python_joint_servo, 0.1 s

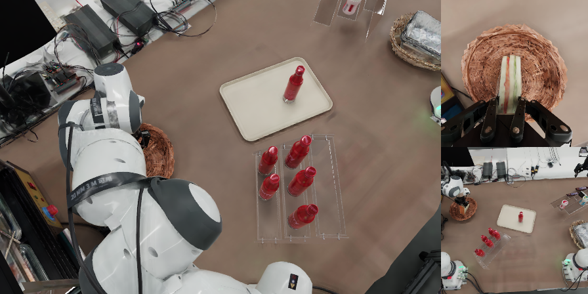R joints 26 35 -36 -103 36 116 -14, 597 -12 91, -15 24 -96, -26 -95 -19, 37. Camera 147 10 1018, 28 -26 -92, -66 -75 0
arm.servo_j([0.452, 0.613, -0.630, -1.793, 0.620, 2.020, -0.244])
arm.gripper.move(0.037)

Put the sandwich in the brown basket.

arm.servo_j([0.454, 0.602, -0.622, -1.811, 0.633, 2.026, -0.250])
arm.gripper.move(0.000)
